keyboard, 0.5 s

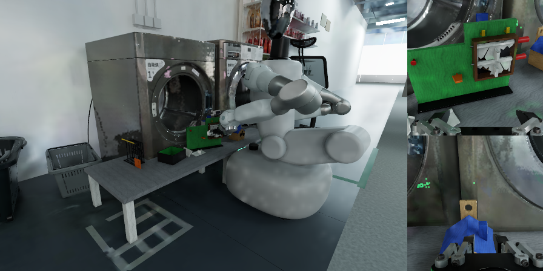R 323 401 1609, -67 38 64, 69 0 72, 31. L 84 380 1240, -15 54 83, 98 0 18, 98. Camera 758, 0 29 96, 100 -1 0

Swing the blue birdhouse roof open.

R> a28 f6 w27 i1 x2
